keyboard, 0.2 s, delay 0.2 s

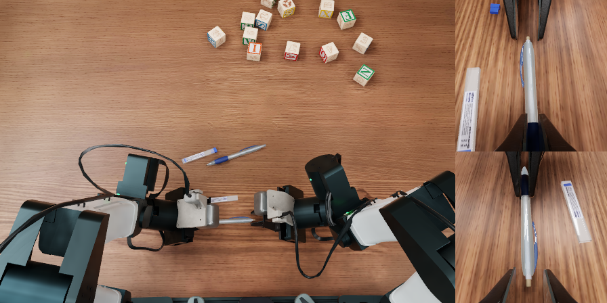R 63 883 152, -82 57 -1, 0 1 100, 22. L -28 883 147, 80 60 0, 1 -2 -100, 10. Camera 898, 0 95 32, 100 0 0

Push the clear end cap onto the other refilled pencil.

R> d5 r3 s4 L> x3
